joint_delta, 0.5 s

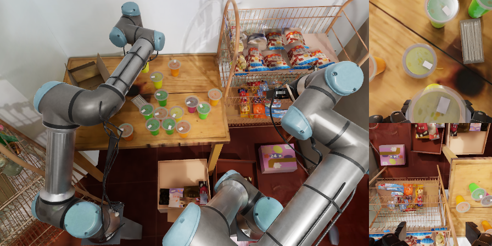R joints 45 -127 111 -95 -70 -41, 371 -385 408, 47 1 -88, -1 100 1, 88. L joints 70 -45 50 -95 -90 -56, 788 181 167, 0 0 -100, -58 81 0, 75. Camera -91 -28 1066, 48 -1 -88, -2 -100 0

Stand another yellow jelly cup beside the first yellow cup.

L501507525469500501460
